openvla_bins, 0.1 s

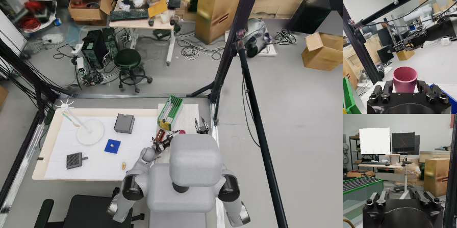R 198 30 1338, -23 -81 54, 97 -21 10, 40. L 77 140 1332, 78 -42 46, 50 86 -5, 47. Camera 1365, -1 -47 -88

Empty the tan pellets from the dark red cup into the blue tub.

128 128 128 128 128 128 117 121 127 116 128 129 128 105
